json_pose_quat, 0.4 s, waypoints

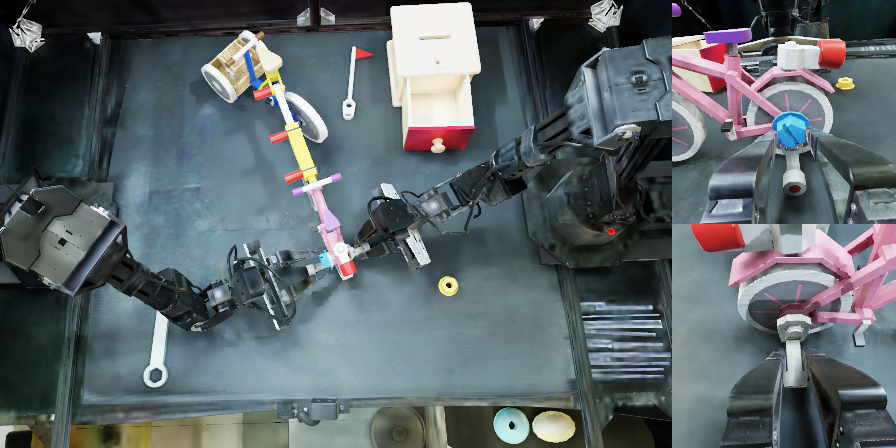R -55 -66 20, -29 79 -53, 93 37 4, 13. L -82 1 46, 35 -94 -1, -94 -35 -7, 24. Camera -290 -27 914, 30 0 -95, -3 -100 -1
{"right": {"position": [-0.055, -0.066, 0.020], "rotation": [0.389, -0.483, -0.730, -0.286], "gripper": 0.013}, "left": {"position": [-0.082, 0.001, 0.046], "rotation": [0.380, 0.569, -0.426, 0.591], "gripper": 0.024}}

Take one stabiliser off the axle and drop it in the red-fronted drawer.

{"right": {"position": [-0.049, -0.083, 0.019], "rotation": [0.388, -0.487, -0.729, -0.284], "gripper": 0.000}, "left": {"gripper": 0.000}}
